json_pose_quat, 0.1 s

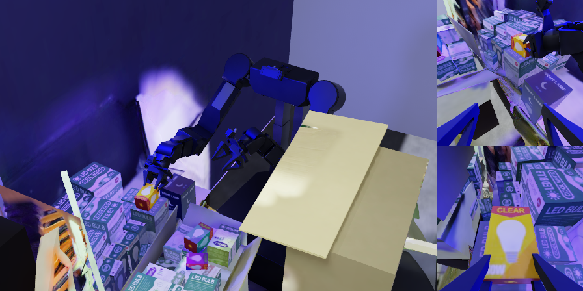R 768 -171 239, 85 17 -50, 20 -98 1, 37. L 556 -7 306, 84 -38 -39, -42 -91 -1, 74. Base. Camera 1800 866 1427, -67 -48 -56, -58 82 0
{"right": {"position": [0.768, -0.171, 0.239], "rotation": [0.047, -0.861, -0.088, -0.499], "gripper": 0.037}, "left": {"position": [0.556, -0.007, 0.306], "rotation": [0.114, 0.812, -0.181, 0.542], "gripper": 0.074}, "base": [0.000, 0.000, 0.000]}

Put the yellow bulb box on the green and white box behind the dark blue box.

{"right": {"position": [0.768, -0.170, 0.237], "rotation": [0.048, -0.861, -0.088, -0.498], "gripper": 0.032}, "left": {"position": [0.541, -0.002, 0.299], "rotation": [0.117, 0.809, -0.182, 0.547], "gripper": 0.075}}
